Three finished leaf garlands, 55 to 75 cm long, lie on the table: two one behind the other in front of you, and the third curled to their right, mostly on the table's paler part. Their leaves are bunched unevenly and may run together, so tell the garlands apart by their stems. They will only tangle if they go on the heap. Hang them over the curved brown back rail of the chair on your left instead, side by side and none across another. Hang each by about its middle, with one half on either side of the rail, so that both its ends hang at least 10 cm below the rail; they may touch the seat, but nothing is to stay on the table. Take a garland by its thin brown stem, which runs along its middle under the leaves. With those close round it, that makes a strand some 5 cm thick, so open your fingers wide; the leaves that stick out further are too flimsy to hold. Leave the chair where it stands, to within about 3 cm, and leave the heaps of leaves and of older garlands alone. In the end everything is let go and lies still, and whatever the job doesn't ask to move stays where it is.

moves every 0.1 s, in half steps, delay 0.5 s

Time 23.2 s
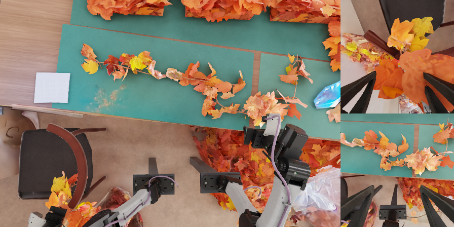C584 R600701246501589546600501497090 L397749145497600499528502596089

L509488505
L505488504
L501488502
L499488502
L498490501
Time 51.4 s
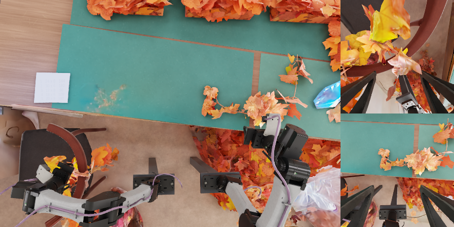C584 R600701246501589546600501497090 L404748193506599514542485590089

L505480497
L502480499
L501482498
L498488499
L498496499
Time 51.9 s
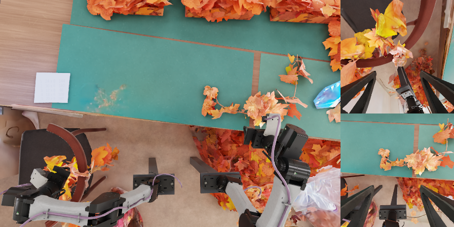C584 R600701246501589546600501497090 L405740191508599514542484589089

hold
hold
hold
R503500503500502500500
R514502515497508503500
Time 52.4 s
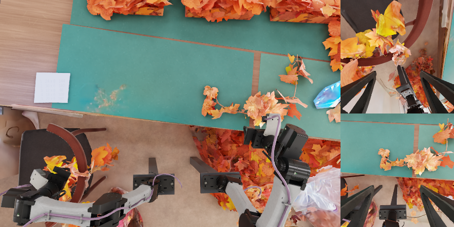C584 R600701246501589546600501497090 L406737191506599514543484589089

R532504533494518506500
R553508552491532510500
R573514562488542511500
R590522569485552514500
R605534572483560516500
R621550571482566518500
R632568561480570517500
R639584551480574519500
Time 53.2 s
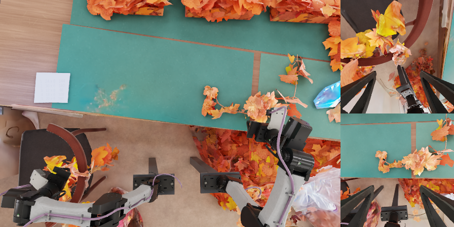C584 R606702252502591542599504488090 L406737191506599514542484589089

R641594539480576517500
R639606526480574517500
R631610511481570515500
R618608498483566514500
R602602487483560514500
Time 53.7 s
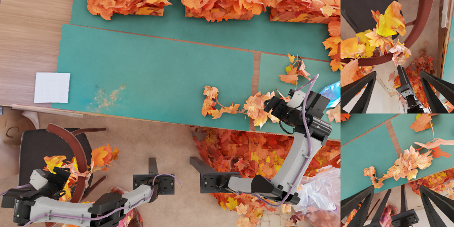C584 R630712268507595530586509450090 L406737191506599515543484589089

R583590482486550510500
R561572479487540509500
R536550480489528507500
R516524488493516504500
R503510490495510503500
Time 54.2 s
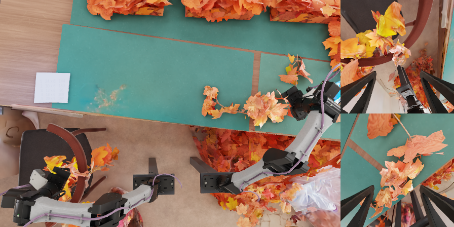C584 R658735274508598516555509417090 L406737191506599515543484589089

R500506492495506503500
R499508491495504503500
R499508491495502503500
R497510489493502502500
R499510491493502502500
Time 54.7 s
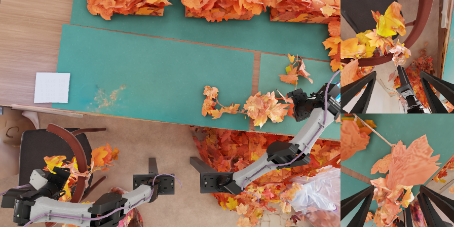C584 R669746273507599510537507407090 L406737191506599515543484589089

R499510491
R499506496
hold
hold
hold
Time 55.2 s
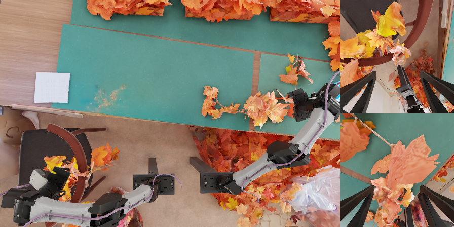C584 R669745272507599509535506407090 L406737191506599515543484589089

hold
hold
R502530499494494505500
R505560497489490509500
R504562495488490511500
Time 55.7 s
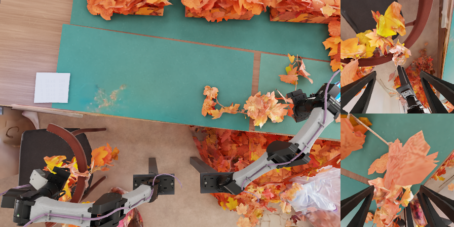C584 R668746271506600507535504406090 L406737191506599515543484589089

R501572490486488510500
R502564488489488509500
R502542494494490506500
R501548496496492505500
R502548499499494502500
R502544501
R505534504
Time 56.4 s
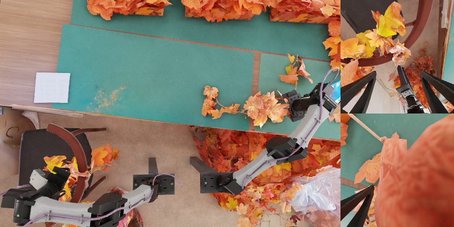C584 R669757271501600501537500407090 L406737191506599515543484589089

R510516509507496496500
R511506512508496494500
R508502509507496496500
R505504506505498497500
R505504504505498497500
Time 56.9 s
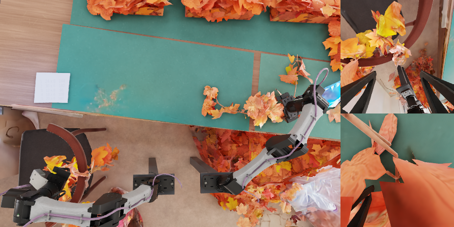C584 R668769269496600495540497408090 L406737191506599515543484589089

R503502503
R502500501502498499495
R498496499502498501495
R496496499502498501492
R496498499502496501492
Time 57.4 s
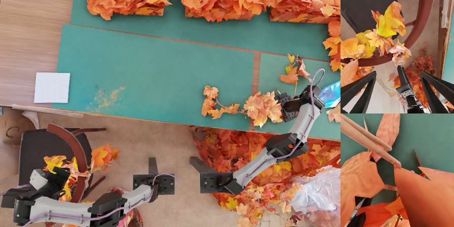C584 R669773270498600496540498409090 L406737191506599515543484589089

R496498499502496501492
R497498497500498500492
R495498494500498500492
R496498493498498499492
R496498493498498499492
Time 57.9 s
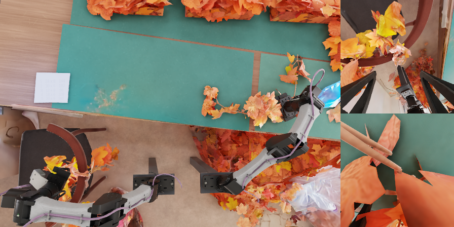C584 R669774270499600498540499408082 L406737191506599515543484589089

R497498495498498499492
R497498495498498501492
R497498495498498501492
R497498497498500501492
R497498497499500502492
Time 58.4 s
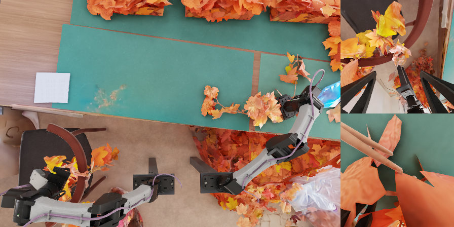C584 R669774271499600499540500409067 L406737191506599515543484589089

R498498499499500502492
R498498501500500500492
R499498502502500501492
R499498502502500501492
R499498502502500501492
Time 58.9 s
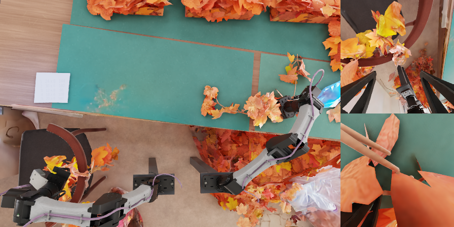C584 R669774270499600498541499409053 L406737191506599515543484589089

R501498502502500501492
R501498502502500501492
R499498502502500501492
R501500502502500501506
R493470502505500497500 L512484522504500501500
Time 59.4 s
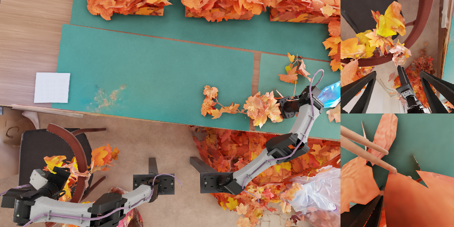C584 R669774270499600498541498409045 L406737191506599515543484589089

R485440502508502494500 L524470543506500502500
R480414502511502491500 L536458561509500505500
R484392512519504487500 L547444571511500505500
R485384516522504484500 L551432572512498508500
R480388519522504484500 L550430568512494508500
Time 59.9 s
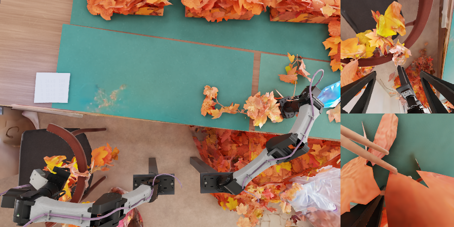C584 R669774270499600498541498409043 L406737191506599515542484589089

R479396521519504485500 L556436563513494506500
R479400521519504485500 L558442562513494504500
R478402516519504487500 L559444560515496505500
R476400511518504489500 L560442558515496505500
R476396511520506489500 L561440559515496505500
